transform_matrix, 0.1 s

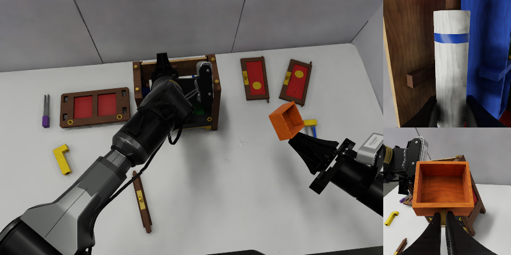R 311 -207 263, 73 66 -18, 56 -73 -40, 4. L 492 29 194, 64 4 -77, -77 -2 -64, 25. Camera 156 6 760, 37 -4 -93, -9 -100 1
right matrix: 0.393 0.563 0.728 0.311 -0.186 -0.726 0.662 -0.207 0.901 -0.395 -0.181 0.263; gripper: 0.004
left matrix: 0.043 -0.771 0.636 0.492 -0.999 -0.025 0.039 0.029 -0.014 -0.637 -0.771 0.194; gripper: 0.025

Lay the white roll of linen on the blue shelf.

right matrix: 0.393 0.563 0.728 0.311 -0.185 -0.726 0.662 -0.207 0.901 -0.395 -0.181 0.263; gripper: 0.000
left matrix: 0.042 -0.762 0.647 0.497 -0.999 -0.029 0.031 0.027 -0.005 -0.647 -0.762 0.188; gripper: 0.000
